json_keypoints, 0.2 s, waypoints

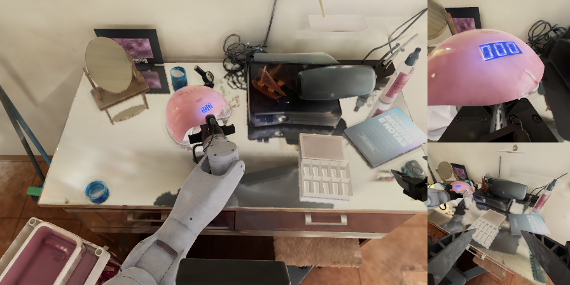R 355 -394 229, 74 30 -59, 39 -92 2, 82. L 620 80 19, 85 27 -45, 30 -95 0, 3. Camera 13 5 860, 53 5 -84, 3 -100 -4
{"right": {"points": [265.9, -431.0, 299.9, 335.1, -347.5, 227.5, 375.4, -441.4, 229.8]}, "left": {"points": [518.4, 47.7, 73.4, 623.9, 68.7, 19.0, 617.1, 90.5, 19.0]}}

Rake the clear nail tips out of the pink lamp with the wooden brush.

{"left": {"points": [518.2, 46.0, 73.0, 624.1, 64.4, 18.7, 618.8, 83.7, 18.7]}}
